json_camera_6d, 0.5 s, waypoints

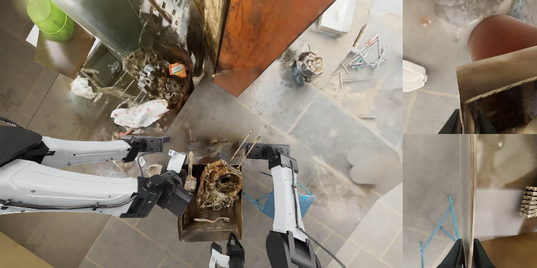R 145 484 528, 11 -19 98, -1 -98 -19, 8. L -99 177 516, 14 11 98, 97 19 -16, 13. Camera 942, -2 3 -100
{"right": {"position": [0.145, 0.484, 0.528], "rotation": [-0.993, -0.009, 0.114, -0.013, -0.982, -0.190], "gripper": 0.008}, "left": {"position": [-0.099, 0.177, 0.516], "rotation": [0.201, -0.977, 0.077, 0.969, 0.187, -0.160], "gripper": 0.013}}

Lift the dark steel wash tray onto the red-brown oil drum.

{"right": {"position": [0.150, 0.499, 0.540], "rotation": [-0.993, -0.042, 0.108, 0.031, -0.995, -0.098], "gripper": 0.000}, "left": {"position": [-0.082, 0.181, 0.540], "rotation": [0.159, -0.985, 0.068, 0.973, 0.144, -0.179], "gripper": 0.000}}
